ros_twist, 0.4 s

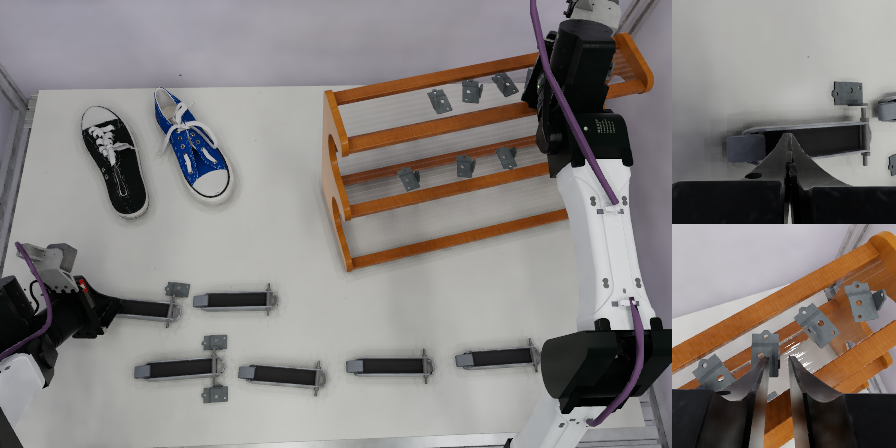R 547 -360 320, 85 -31 -43, -33 -94 1, 18. L 313 326 34, 72 -39 -57, -14 -89 43, 0. Camera 7 2 1003, 41 -5 -91, -4 -100 4

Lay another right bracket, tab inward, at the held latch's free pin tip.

right_twist: {linear: {x: -0.002, y: 0.002, z: -0.007}, angular: {x: 0.00, y: 0.01, z: 0.00}}
right_gripper: {position: 0.019}
left_twist: {linear: {x: 0.000, y: 0.000, z: 0.000}, angular: {x: 0.00, y: 0.00, z: 0.00}}
left_gripper: {position: 0.000}
